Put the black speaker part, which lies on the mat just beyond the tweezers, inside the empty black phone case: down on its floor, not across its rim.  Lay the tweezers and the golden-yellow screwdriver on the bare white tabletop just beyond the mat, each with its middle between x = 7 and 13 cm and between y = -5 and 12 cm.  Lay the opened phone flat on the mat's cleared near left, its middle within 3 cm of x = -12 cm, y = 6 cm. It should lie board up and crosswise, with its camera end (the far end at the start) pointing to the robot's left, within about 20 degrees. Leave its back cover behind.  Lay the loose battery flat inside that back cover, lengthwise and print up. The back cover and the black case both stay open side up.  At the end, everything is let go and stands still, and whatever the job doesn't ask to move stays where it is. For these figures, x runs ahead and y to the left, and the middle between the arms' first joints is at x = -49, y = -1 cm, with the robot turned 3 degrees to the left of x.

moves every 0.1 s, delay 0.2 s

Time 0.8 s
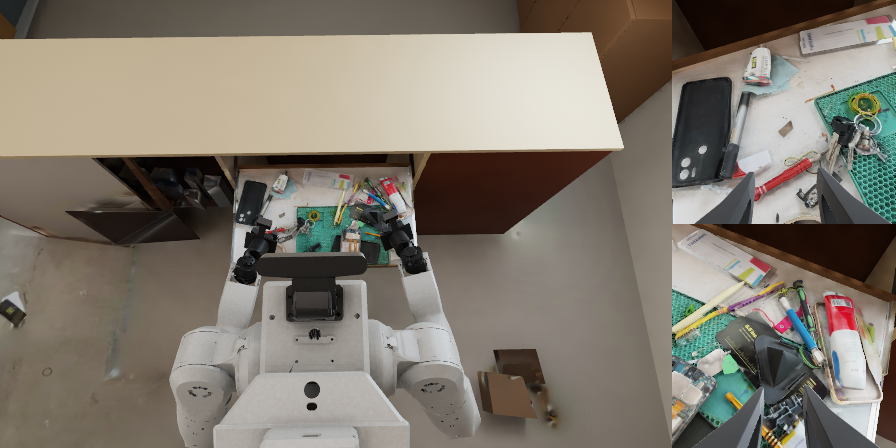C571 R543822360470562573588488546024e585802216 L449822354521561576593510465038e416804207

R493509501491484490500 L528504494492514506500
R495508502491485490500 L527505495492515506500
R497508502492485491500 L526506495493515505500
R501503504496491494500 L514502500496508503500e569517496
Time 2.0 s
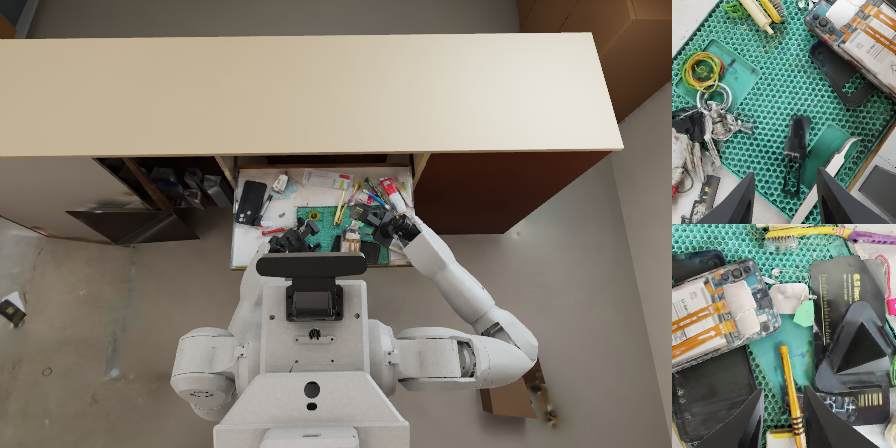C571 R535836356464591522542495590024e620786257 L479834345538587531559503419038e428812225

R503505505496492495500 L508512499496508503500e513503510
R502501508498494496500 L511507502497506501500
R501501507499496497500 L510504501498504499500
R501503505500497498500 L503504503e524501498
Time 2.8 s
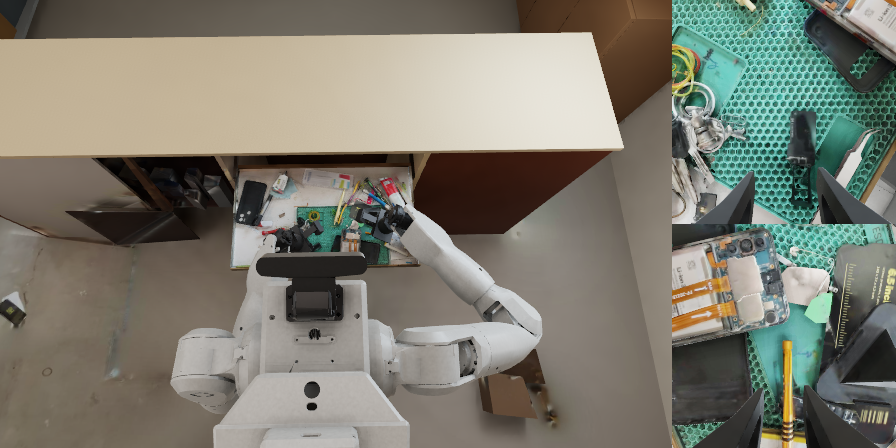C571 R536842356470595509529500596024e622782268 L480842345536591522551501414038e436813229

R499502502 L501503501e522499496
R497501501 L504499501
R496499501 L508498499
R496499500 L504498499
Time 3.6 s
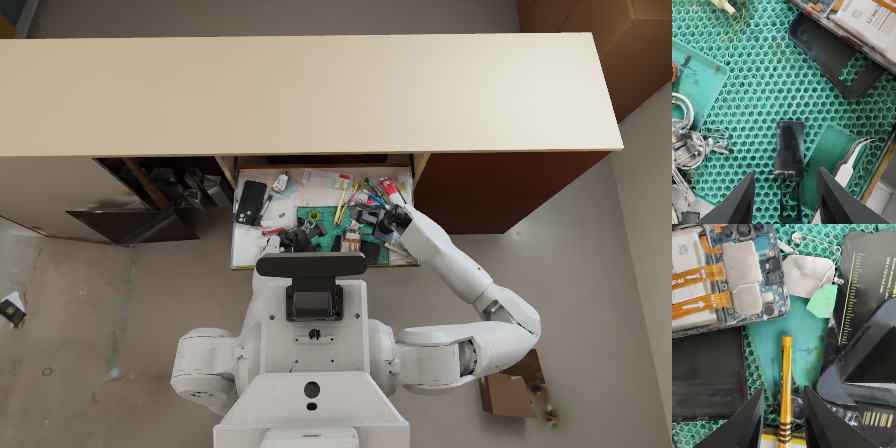C571 R537843357471595508528500596024e621782269 L481844344536591520549500413038e443813228

hold
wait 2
R499507502 L502506500
R498512502 L503511500
R497513502499501500500 L503513500
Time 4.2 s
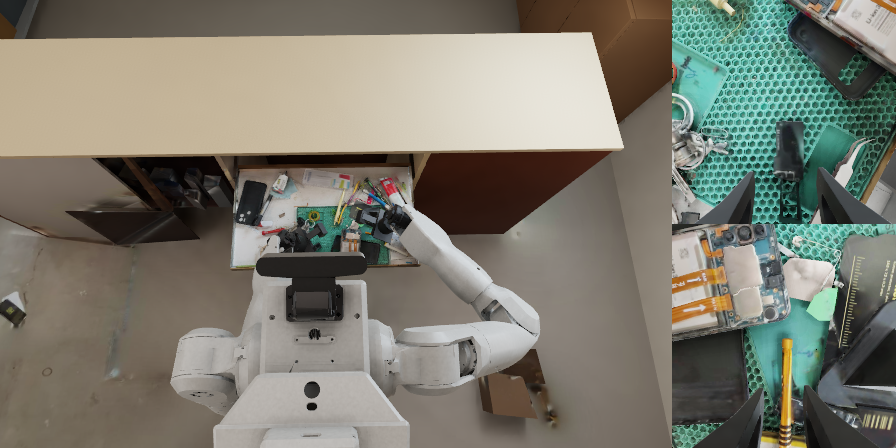C571 R537843357471595508528500596024e621783269 L481844345536591521549501413038e443813228

R497509500 L503509499e512499497
R498507501 L501506500e512499498
R500507500 L502506500
R501509500e494507494 L499507501
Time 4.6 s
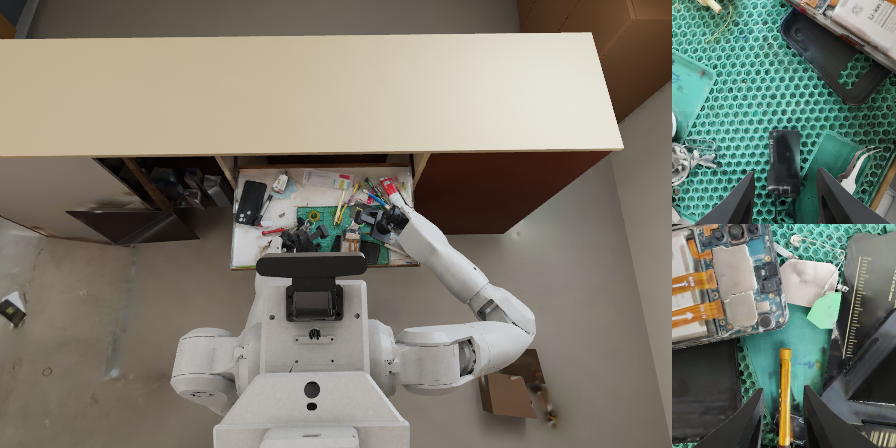C571 R536847358471595508528501596024e619785269 L483848344537591520548500412038e445813227

R500509499e493508493 L498508501
R498510496 L498508500
R499507498 L498506500
R500504499 L499503500
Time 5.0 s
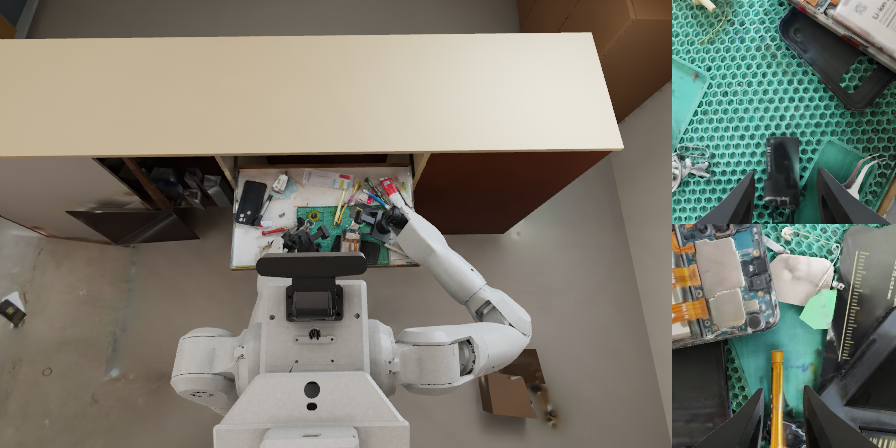C571 R536850358471595509528500596024e617786268 L483850344536591520548501412038e447812227

hold
hold
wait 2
R501501499500501500476 L499500501500499500462
R501501499500501500476 L499500500500500500462
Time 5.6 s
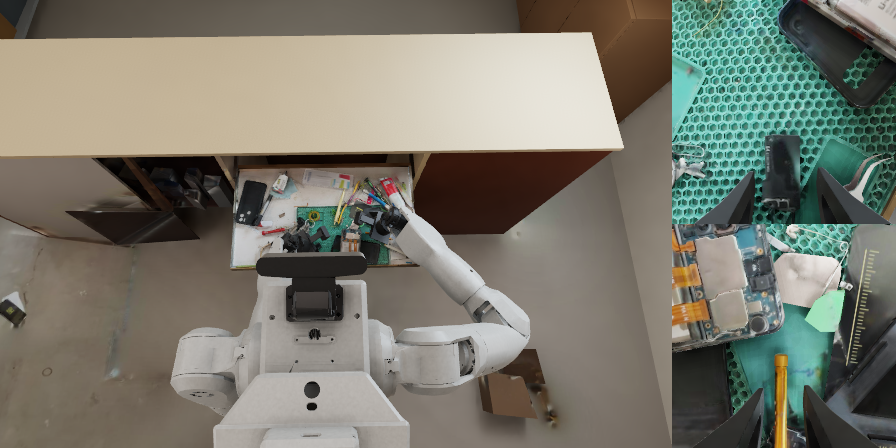C571 R536851358471595508528500596024e616787268 L483851344536591520548500412038e447812226

R499501499500500500489 L500500500500500500477
R499500500500500500493 L500500500500500500479
R500499501500500500493 L500500500500500500479
R500499500500500500493 L500500500499500500479
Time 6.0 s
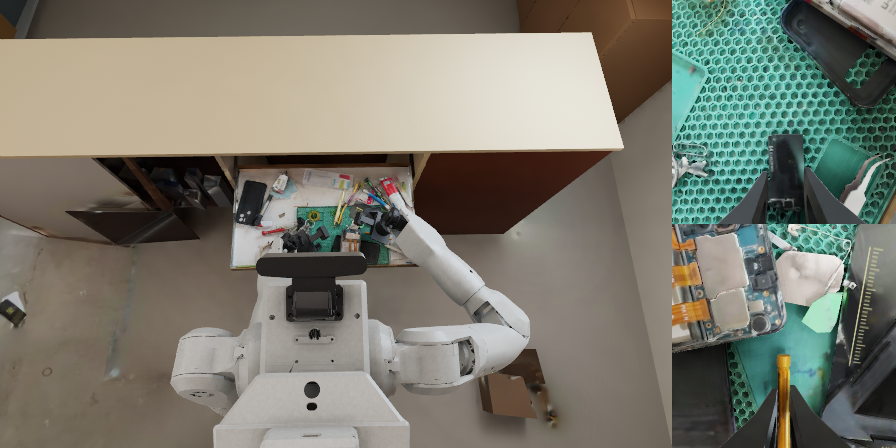C571 R536851358471595509529500596008e616787267 L483851344536591520548500412022e447812227

R500488501 L499488501499499500490
R499477501500499500493 L497477502500498500490
R489466508501497501493 L483471516501494500490
R482459518503495500493 L469470529501491500490
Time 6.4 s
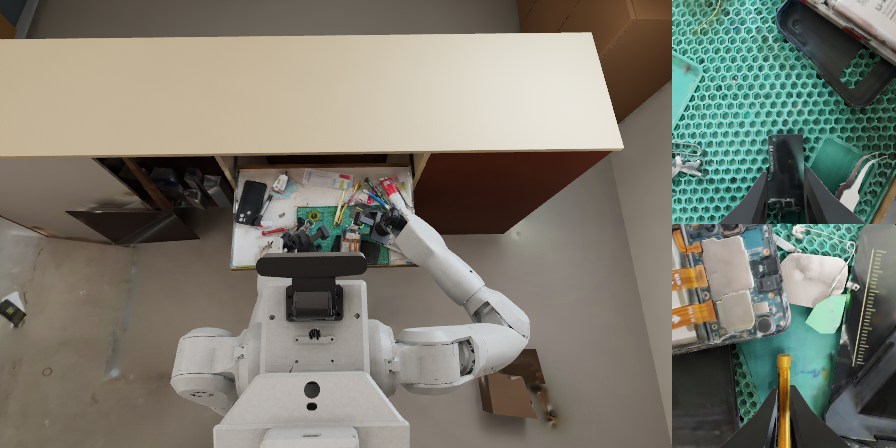C571 R534850357470595507528502596008e616787268 L483850344537591519549498413022e447813228

R476465524503495500493 L463478534502491501490
R473474526503496501493e482506528 L466485531502492502490
R471481524502497501493e477510525 L473490525500493501490e502502521
R479491512 L485494515500496500490e507501513
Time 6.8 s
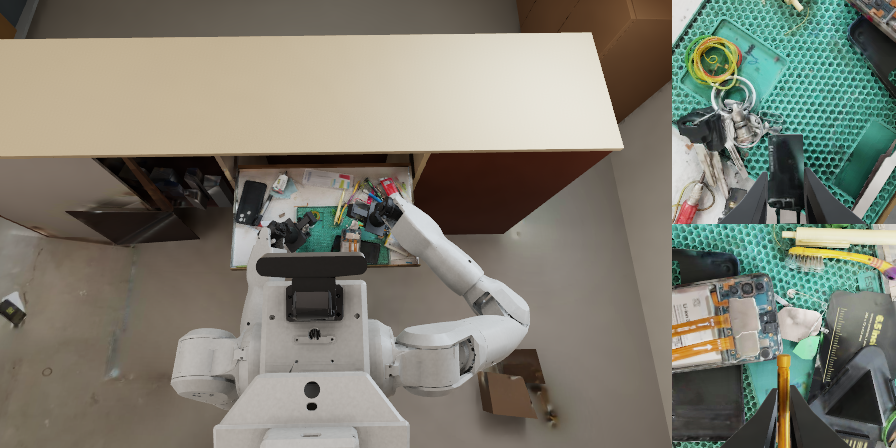C571 R528837363470595507522500597008e615785276 L472840353534591524559499419022e445814234

R479494511501497501493 L485496516501496500490
R476494517501497501493 L479496521501495500490
R472493524502497501493 L473496525500494500490
R478491518502498501493 L481494519500496500490
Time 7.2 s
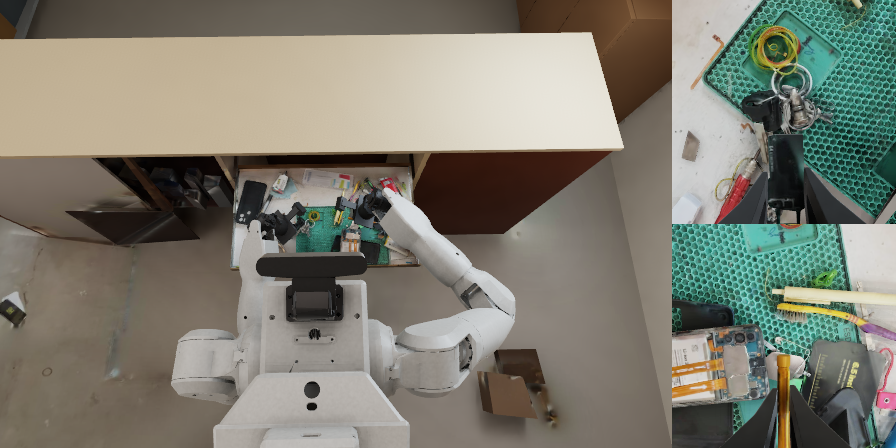C571 R518835368469595505519501598008e607789284 L463838360532591526564500424022e445814241

R478494515501497501493e477509514 L484495518501496500490
R475498518501497500493e471511515 L479499520500494500490e503500518
R469502521501497501493 L473500524500493499490e503499522
R475499511501497502493 L482497519501495500490
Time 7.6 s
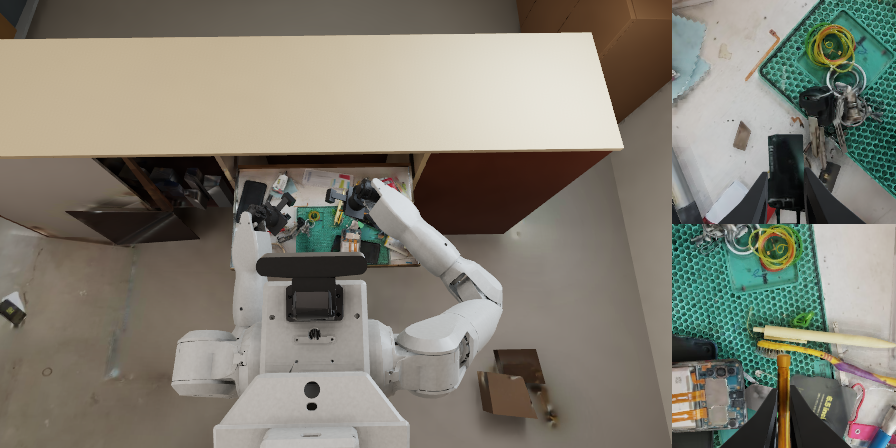C571 R510832374468595507516498599008e600790291 L455837367530591529569500428022e444814247

R478498515502497501493 L485498518501496500490
R477503519501497500493 L480501520500495500490
R473505524501497500493e465507517 L474502525500494500490
R477499514501498501493e472508508 L481498519500496500490
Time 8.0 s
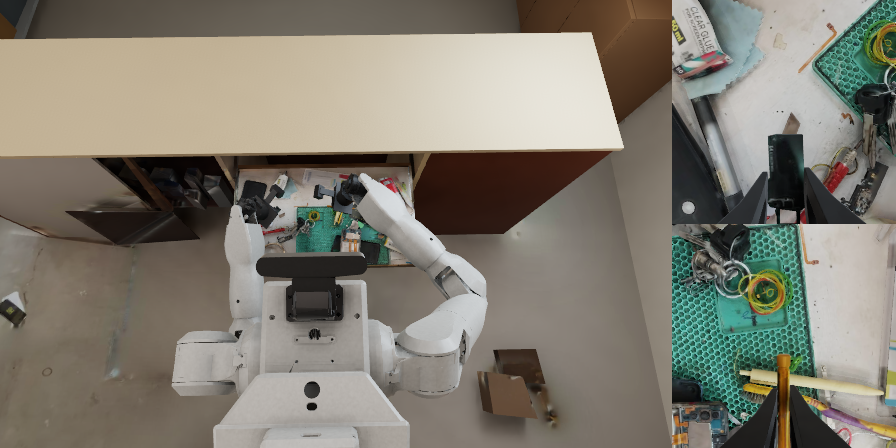C571 R500834379466594505511498599008e590793296 L446837374528591531574500433022e444814253

R475503510501497502493 L484500518500496500490
R476512513501496501493 L478505520500494500490e505497520
R475517519501497500493 L473507525500493500490e506496524
R481507513 L483501518501496500490
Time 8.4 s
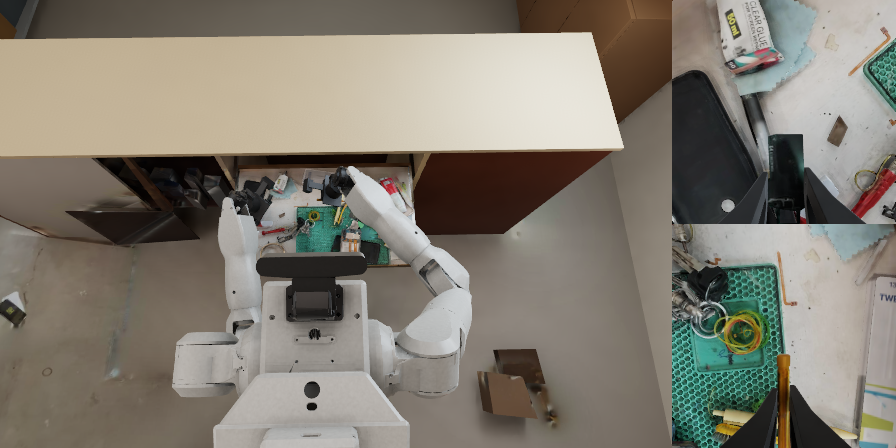C571 R491836385465594505507497600008e580795301 L437838381526591532579500439022e442814260

R483507510501498501493e477505503 L489504515501497500490
R488515509501497501493e478506500 L488510514500496499490
R490520509 L487513514500496499490
R489518503500498500493 L487508513500496500490
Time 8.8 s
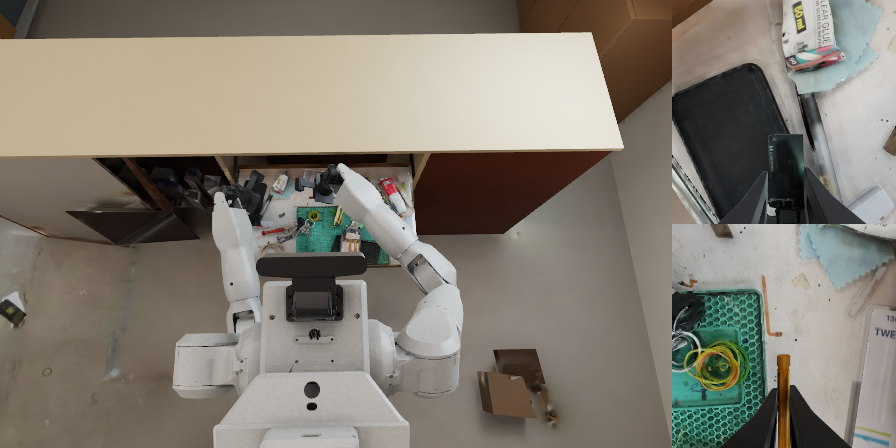C571 R484840391465593506503495600008e571796303 L429841388523591535583500445022e443813266

R490513502 L492505510
R495510503 L496506507500498500490
R499509502 L498507504e510498505
R500508501500499500493 L501508501e511499503
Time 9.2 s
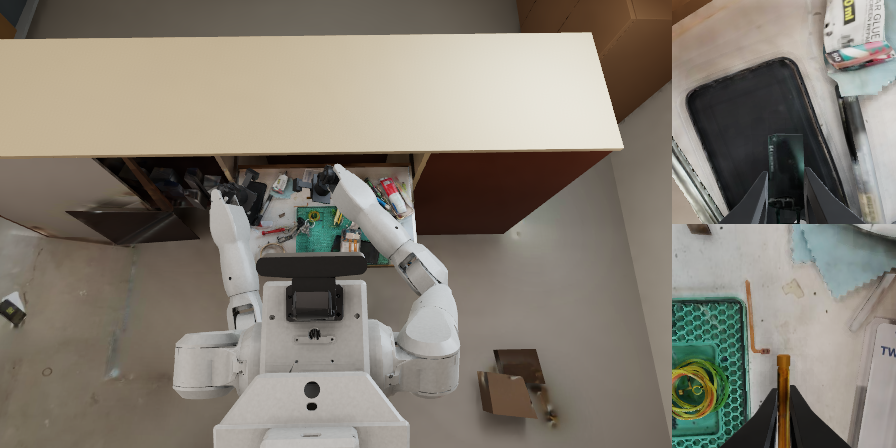C571 R481847392464593505501496600008e566797304 L424846392521591535586500449022e444812270

R500507501 L503508501
R500507501e494504496 L501506502
R499507501e494504495 L500506502501499500490
R498508498 L500505502
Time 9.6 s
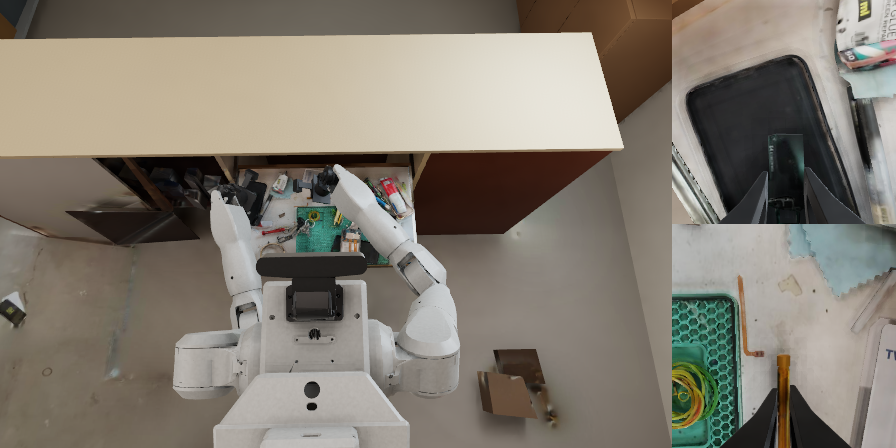C571 R481850393464593505501495600008e565798303 L423849392521591535586500450022e447811271

R500504499 L501503501
hold
hold
hold
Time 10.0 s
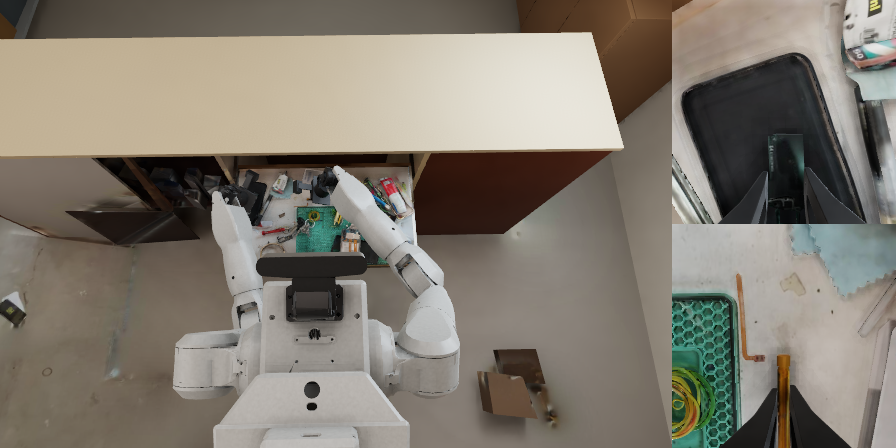C571 R481852393464593504501496600008e563799302 L423851393520591536587500450022e448811271

R500500501501500500515 L500499501500500500514
R501500501501500500515 L500498501500500500512
R502488499500501500513 L501489499500501500510
R504475498 L502479498500503500500
R512470493500503501500 L507478490499506501500
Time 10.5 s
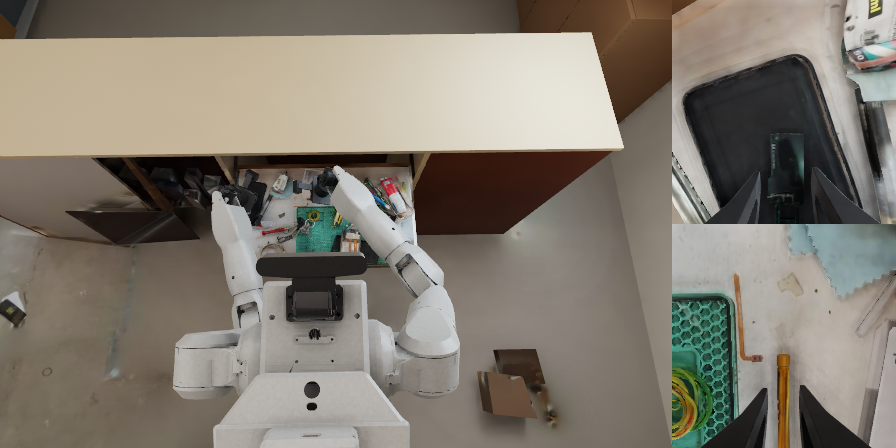C571 R480851393464593505501495600020e564798302 L424850393521591536587500450031e447811271

R526476490500504500500 L511480484499509503500
R533478488500505499500 L515485478499509503500
R524490489499503499500e516504486 L509494482499506502500
R523494487499503499500e513506482 L510497481499506502500
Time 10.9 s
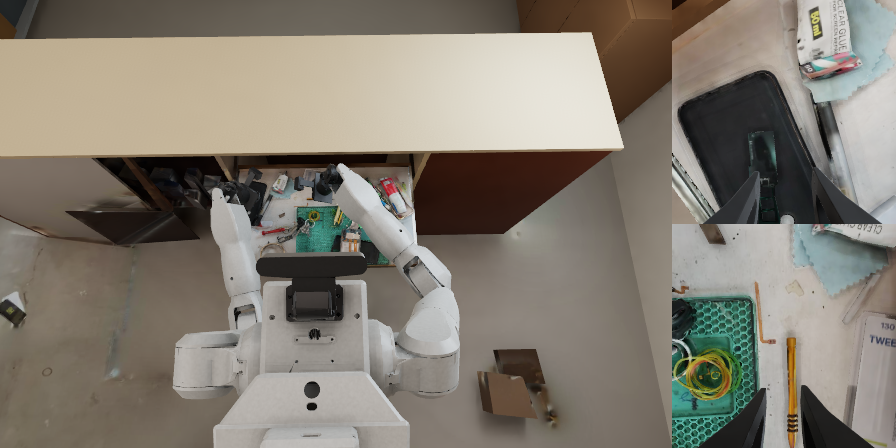C571 R484840390463593506504495600021e569798301 L429841390524591534582500442032e444812269

R524493483499504500500 L515495478499509502500
R527489478499504501500 L520493473498510502500
R525495485499503500500 L513497481499507502500
R529497488499504499500 L511498482499506502500
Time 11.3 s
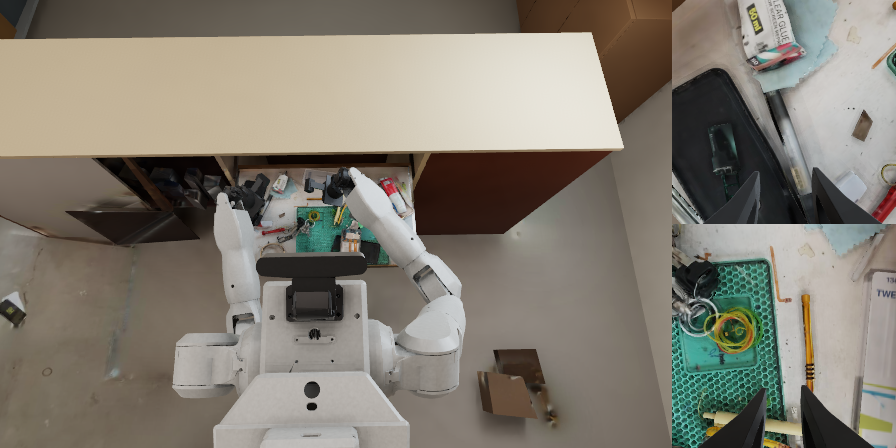C571 R494834383463593507509497600021e578799294 L436838381527592529574500432032e442813263

R530495484499504499500e518503478 L516496478499508502500e487502482
R532492480500504500500e520503473 L519497472498510503500e484502479
R524499484 L512499479499507502500
R525501484499503499500 L511500481499507502500
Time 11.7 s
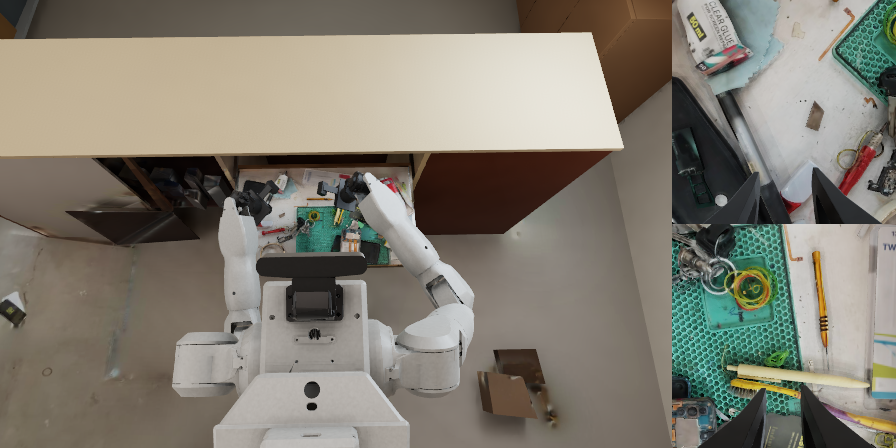C571 R504832380463593508514497599021e585800288 L442836375527593526567501426032e440814258

R529498483499504499500 L516498478499509502500
R533494481499504500500 L521498473499510502500
R528499486499503499500e512501478 L514500480499507501500
R526502484499503499500e510502476 L513501480498507502500e489500487
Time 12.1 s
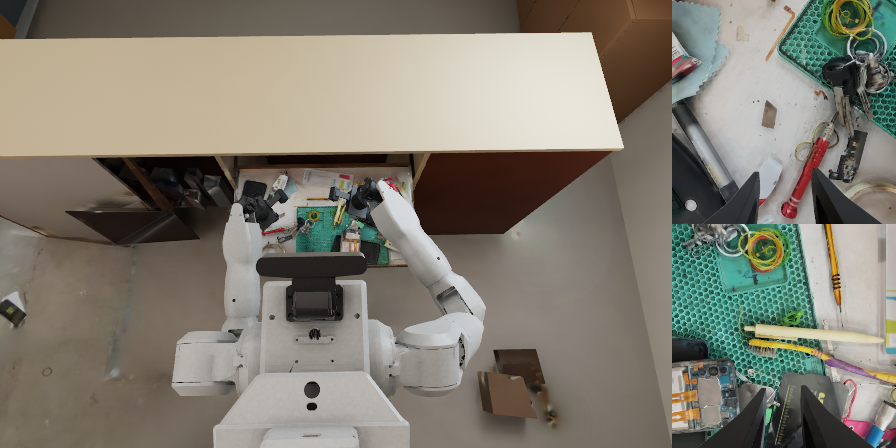C571 R514830374464593510519497598021e592800280 L449834368529593522558501419032e437814252

R525501481499504500500 L517500477499509502500e486500486
R528500476499504500500 L518499474499510503500
R525502483 L513502479498506502500
R527502486499503499500 L514502480499507501500
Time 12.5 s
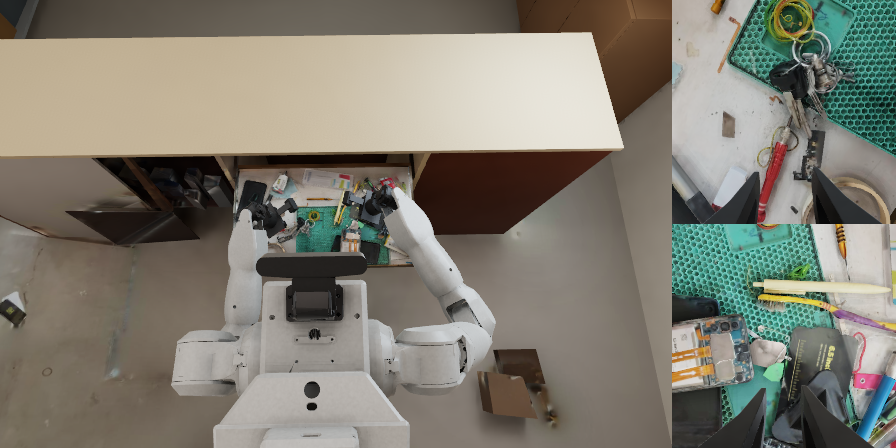C571 R526829367465593510524498597021e598799270 L457833359529594517547502412032e434814247

R528502483499503500500 L517501478499509502500
R533500481500504500500e511497468 L520501473499510502500e484498487
R525505482499503499500e506499474 L515503479499507501500e483498491
R521508481498503500500 L510504480499506502500
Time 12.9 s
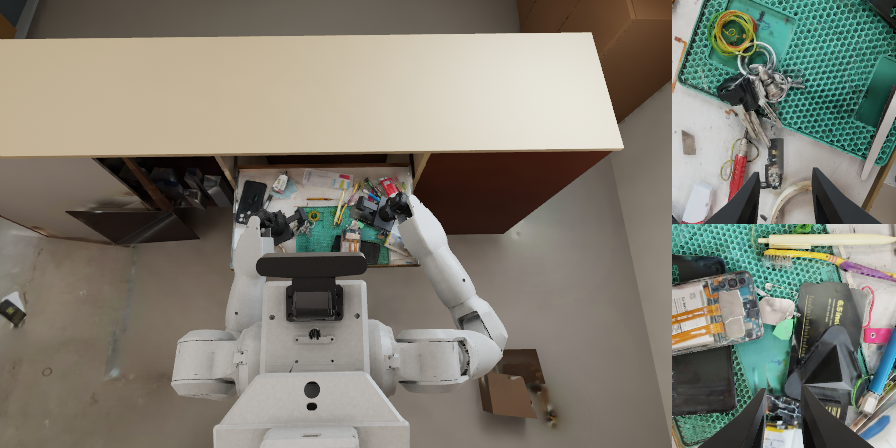C571 R539829362465593513530498596021e604797261 L465833351529595513536501407032e432814242

R524508480498503500500 L513505479499507503500
R533505482500504499500 L520505474499510502500
R524508484 L516504479498508501500e485498494
R519513484498502500500 L512508482498507501500e482498496
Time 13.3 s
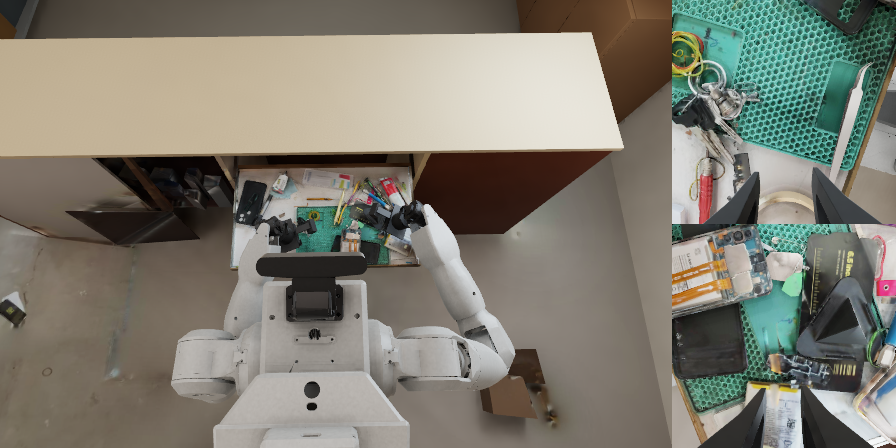C571 R549831357466593514535499594021e607796251 L472835343529595509526501403032e427814239

R518515485499503501500e495502476 L509510484499507502500
R522514488500504500500e493503476 L509510485500507502500
R514515486499503500500 L510509486500506502500
R506513487 L509508487499504501500e486498499
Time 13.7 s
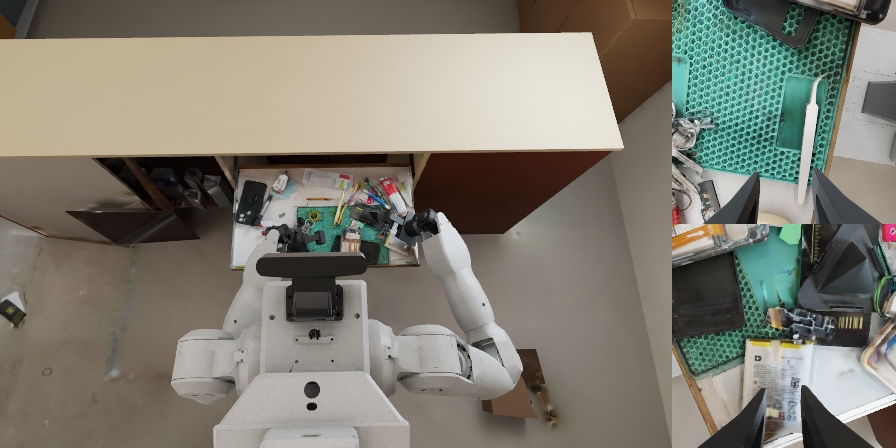C571 R558834353468593515538498593021e609795243 L476837338528596505518500402032e424813237

R504511494 L504508493e484498502
R504510499500501500500 L496509497499502501500
R501509499e487508496 L496508500
R500508499e486509496 L499507499
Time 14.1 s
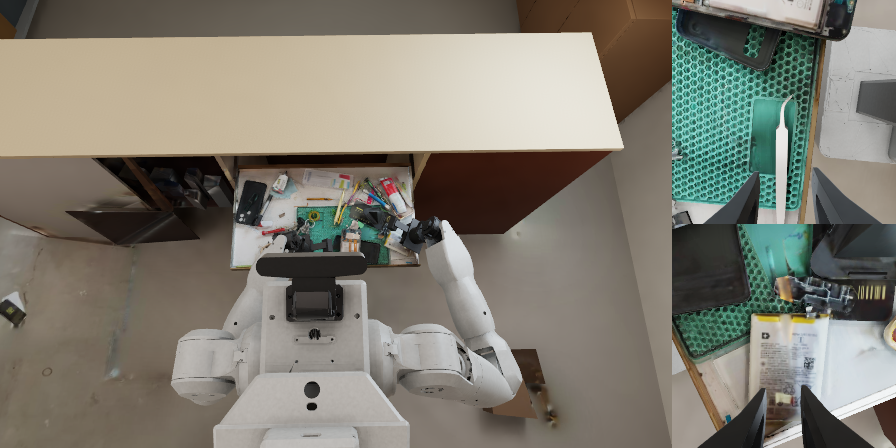C571 R561840349468594514539500592021e607796237 L480840333528596503511500401032e421812236

R498508500499501501500 L500506499
R499509499 L501507498e489498503
R501508499 L501507497500501501500e487498504
R500505499 L497505498
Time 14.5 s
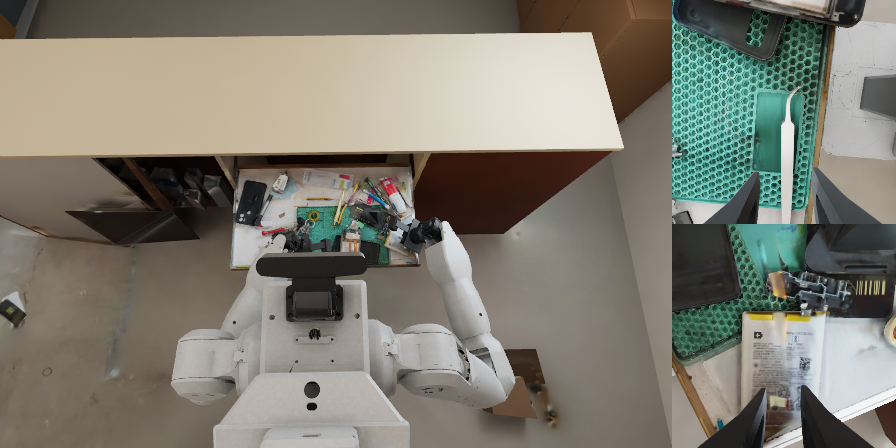C571 R562842349468594514540500592021e604798237 L480842334528596503511500401032e420812236

R499502500e492504497 L497502500
Re493504497
R497501499
hold
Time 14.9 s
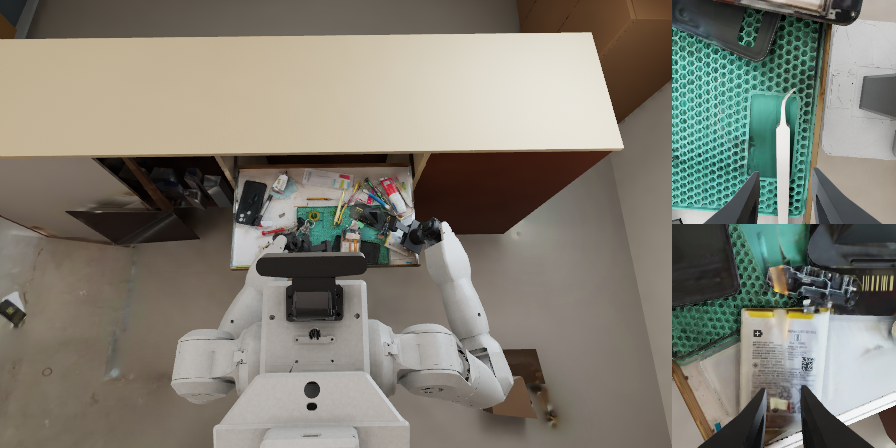C571 R561843349467594513540501592021e603798236 L480843333527596503510500400032e417812237

hold
hold
R501500500500501500540 L500507501
R501500500500501500540 L500512501
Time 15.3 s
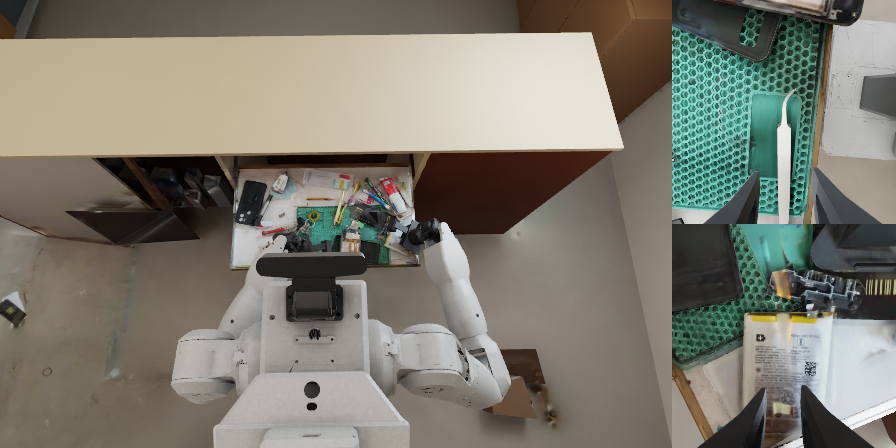C571 R561844349467594513540501592021e602799236 L480843333527596503510500401032e417812237

R500500500500500500540 L500513500
R499500500500500500530 L502508499e495499502
R499500500500500500518 L502507497e493499502
R500500500501500500507 L500507498
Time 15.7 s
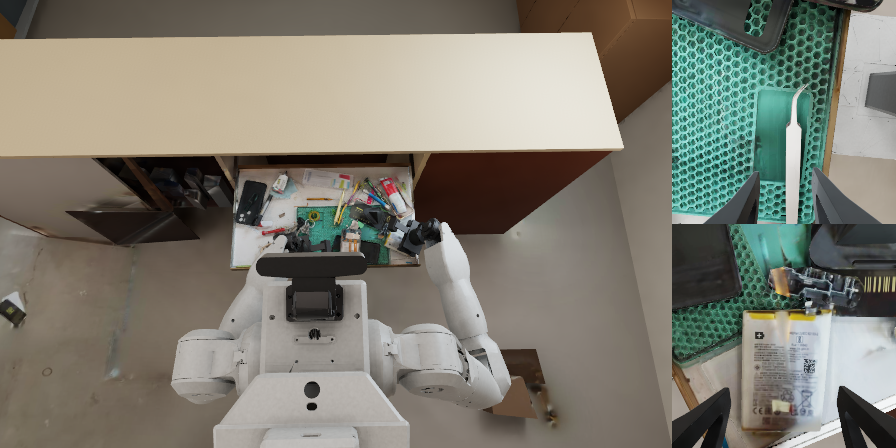C571 R561843349467594514540501592072e602799236 L479847335526596504511501401032e417812237

Re494503498 L498508500
Re493504499 L501508499
L501508498
L501505498
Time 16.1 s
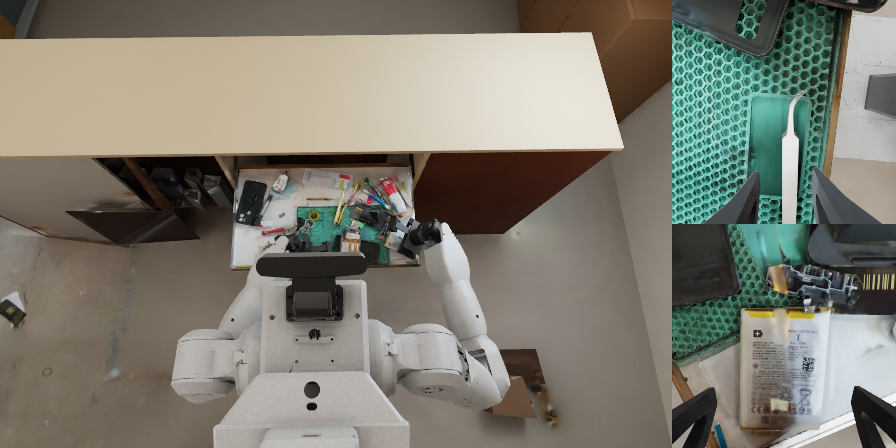C571 R562844349468594514540500591084e601799235 L480850334526596503510501401032e416811237

L501503497e496499501
L501501497e496499501
hold
hold
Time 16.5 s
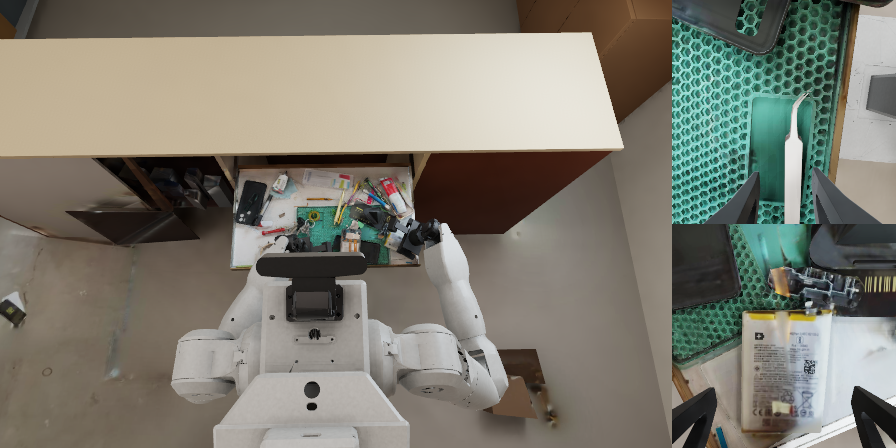C571 R561844349467593514540500592084e600800235 L480851334527596503511501401032e416811237

hold
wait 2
L500500499499501499468
L500500500500501500468
L500500501500500500482
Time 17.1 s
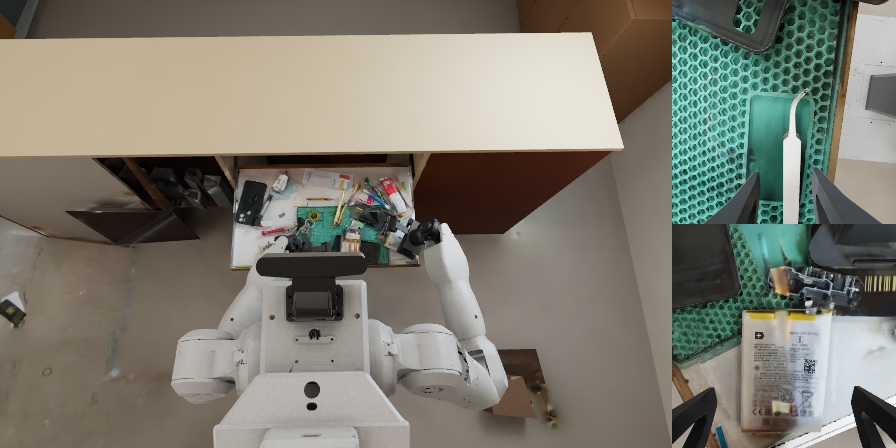C571 R561844349467593514540500592084e600800235 L480851334527596503510500401025e415811237

L500500501500500500491
L500500500500500500491
L500500501500500500491
L500488502
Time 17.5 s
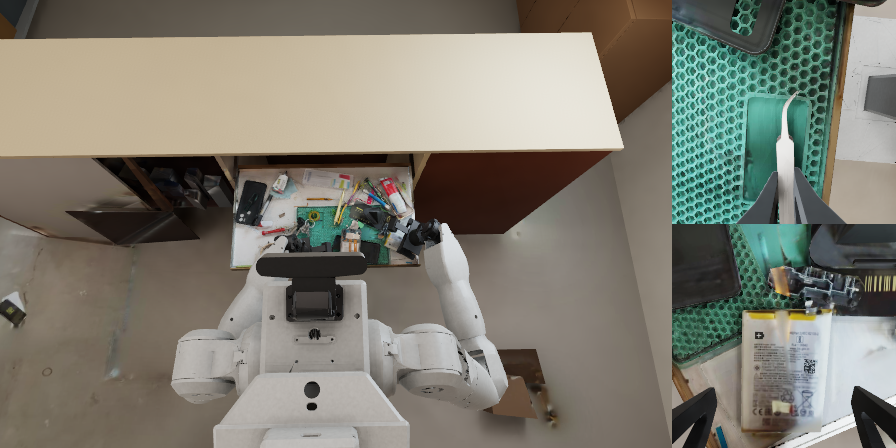C571 R561844349467593514540500592084e600800235 L480851334527596503510500401009e415811238

L501476504
L503470523502502500491
L506468542503503500491
L506475549503502500491e499498555
L507484546503502500491e498496550
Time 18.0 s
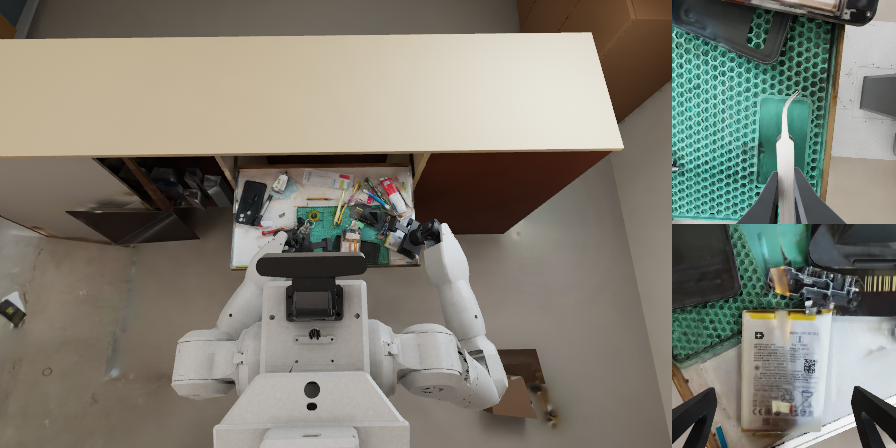C571 R561844349467593514540500592084e600800235 L481844337527596501508499400009e414811244

L506490540
L502496524
L505497524500501500491
L508499528500502499491e500493532
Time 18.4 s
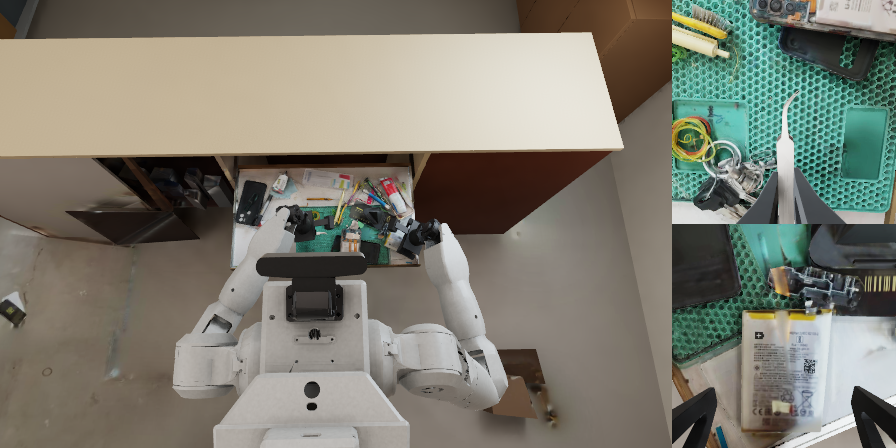C571 R561844349467593514540500592084e600800235 L481838356526597504507502400009e415810263

L509496538501502499491e500491540
L502493529
L499496529502501501491
L505502530
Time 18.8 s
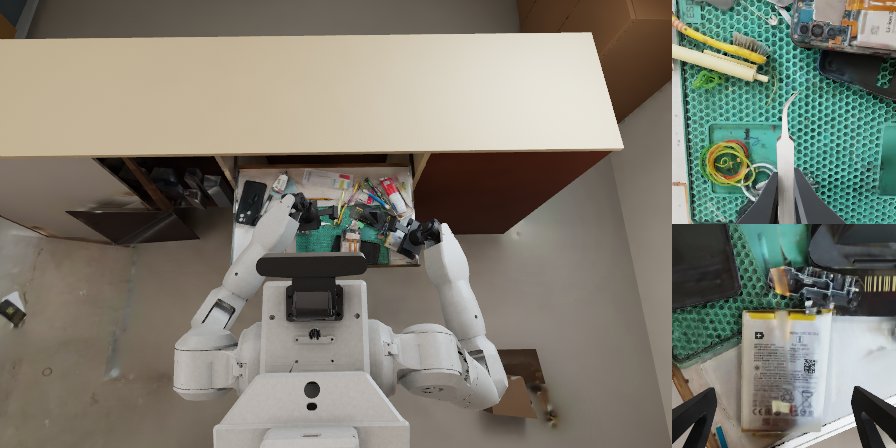C571 R561844349467593514540500592084e600800235 L485837367527596503504502400009e416808274

L507504537500502500491e504489535
L509498525e497489528
L504499526
L501505532501501500491
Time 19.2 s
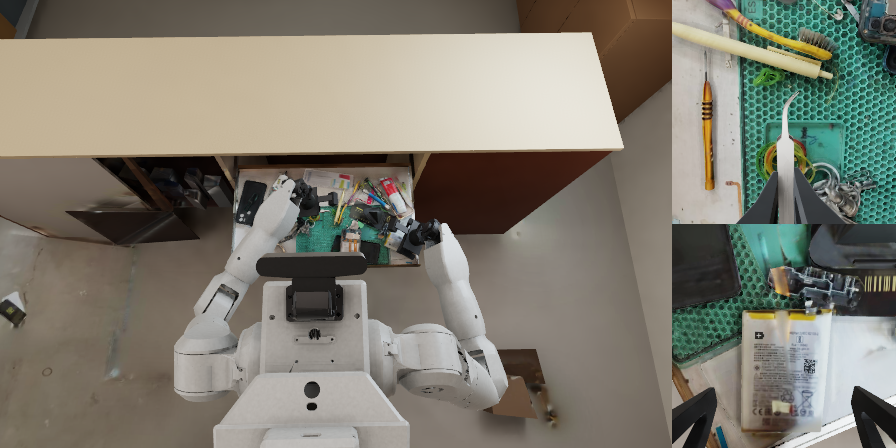C571 R561844349467593514540500592084e600800235 L487838377528596502501502400009e418805284

L504509537
L507502524e503490523
L508504520501502499491e501490520
L503510521
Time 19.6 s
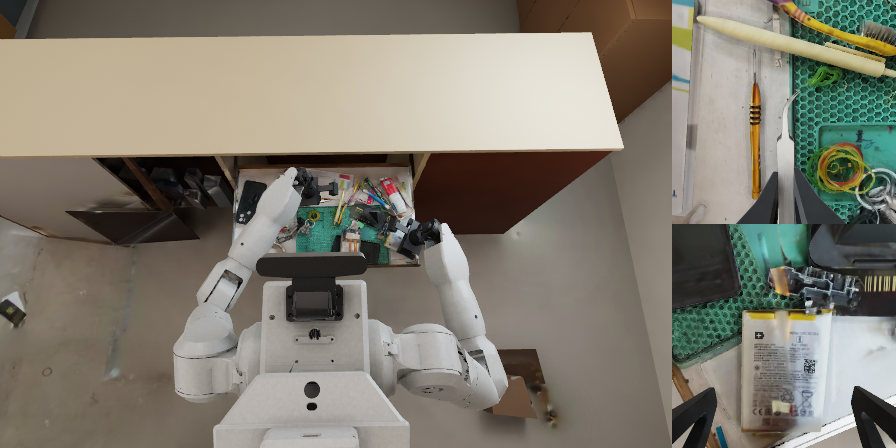C571 R561844349467593514540500592084e600800235 L487841389528596503501503400009e420802293

L499515523
L503512517500501500491
L506507512
L505506507e501496507
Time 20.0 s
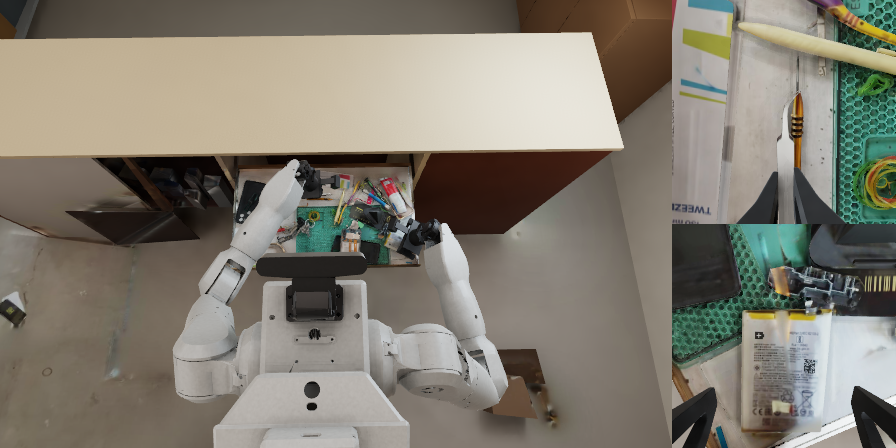C571 R561844349467593514540500592084e600800235 L487846395526596503499503400009e421799298

L504507503e498497504
L501508501
L498509501
L500509500
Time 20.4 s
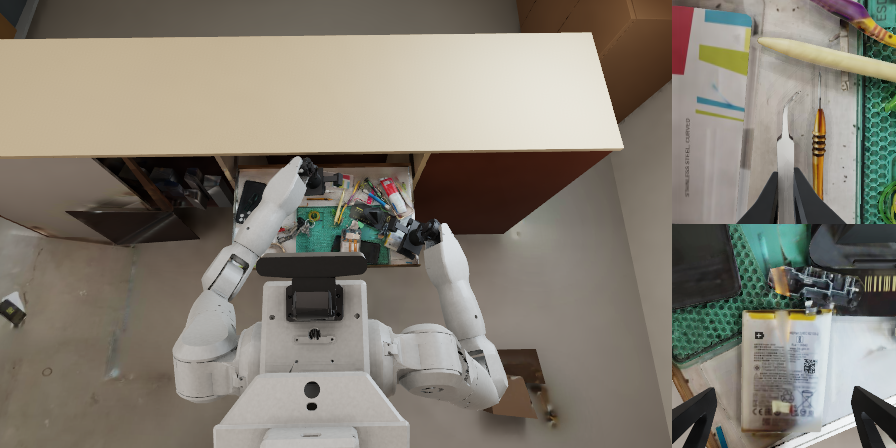C571 R561844349467593514540500592084e600800235 L489848399527596504497505400009e423798301

L501509499
L501508499
L502505498
L503503498
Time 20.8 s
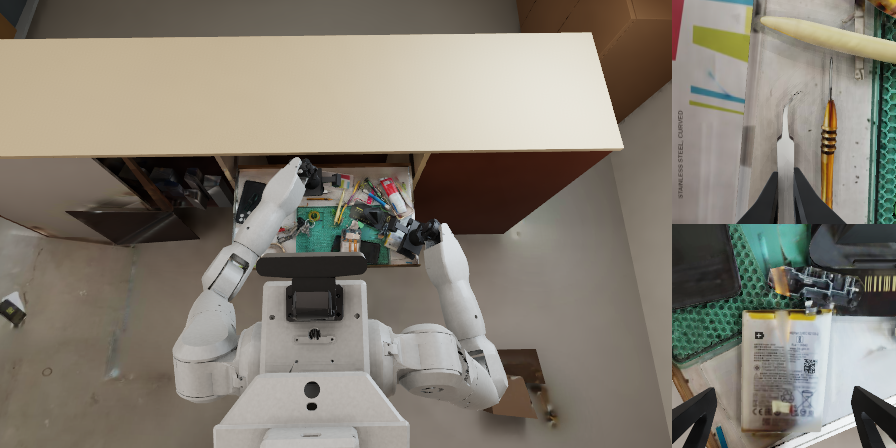C571 R561844349467593514540500592084e600800235 L487851400526596504498505400009e423798301

L503502498
L503501498
L502501498
L502501498
L502501498
L502501498
hold
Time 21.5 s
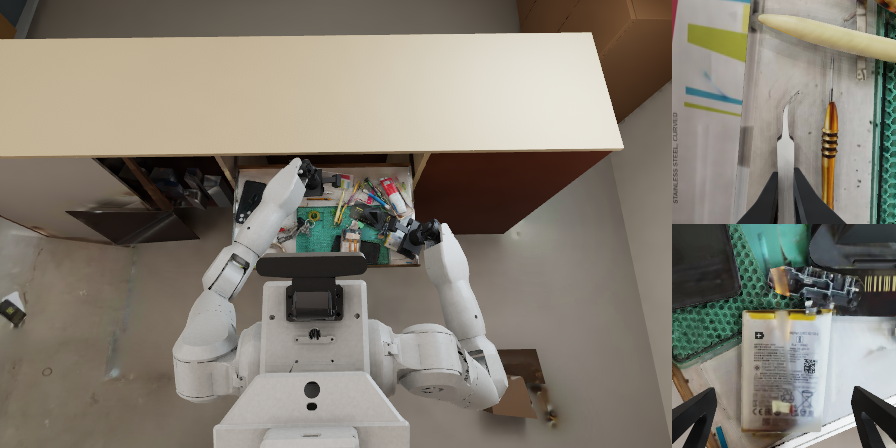C571 R561844349467593514540500592084e600800235 L488852399527596504497505400009e424798301

hold
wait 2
L500500500501500500514
L500500500501500500513
L499491498500503500511
